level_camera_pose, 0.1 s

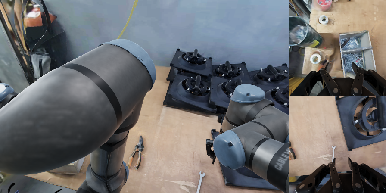R 286 587 372, -1 100 -6, 94 -1 -35, 48. L -439 607 494, 3 98 22, 99 0 -16, 81. Camera 729, 0 60 80, 100 0 0
R572647343499600494594499465048 L390652374503598522599500484081

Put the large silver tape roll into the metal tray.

R559661337500600498591500459048 L361660374504596528599500485086
